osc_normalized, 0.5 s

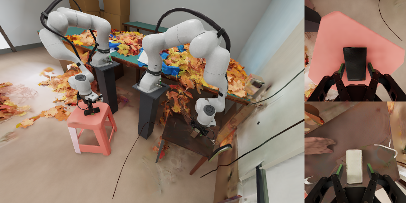R -34 -815 56, 29 -5 -96, -21 -98 -1, 72. L -416 32 36, 1 -1 -100, -47 -88 0, 73. Camera -762 -730 832, 67 35 -65, 55 -83 12

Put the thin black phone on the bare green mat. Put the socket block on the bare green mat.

[0.004, -0.002, 0.004, 0.002, 0.000, -0.004, 0.92, 0.003, -0.009, -0.006, -0.010, 0.000, 0.003, 0.39]
